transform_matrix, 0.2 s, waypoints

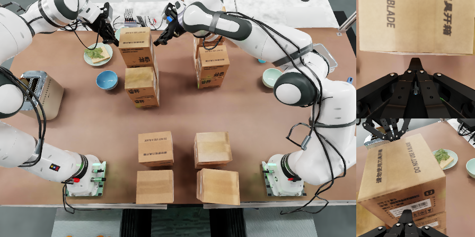R 578 133 327, -2 76 -65, 97 -16 -21, 0. L 575 329 328, 0 -38 -92, -100 -7 3, 1. Camera -96 15 1025, 36 1 -93, 0 -100 -1
right matrix: 0.260 0.965 -0.019 0.578 0.634 -0.156 0.758 0.133 0.729 -0.209 -0.652 0.327; gripper: 0.000
left matrix: 0.073 -0.997 0.000 0.575 -0.922 -0.067 -0.381 0.329 0.380 0.028 -0.925 0.328; gripper: 0.001

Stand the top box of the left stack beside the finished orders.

right matrix: 0.254 0.966 -0.034 0.583 0.619 -0.136 0.774 0.166 0.743 -0.218 -0.632 0.322
left matrix: 0.086 -0.996 -0.004 0.588 -0.915 -0.077 -0.396 0.302 0.394 0.037 -0.918 0.325; gripper: 0.000
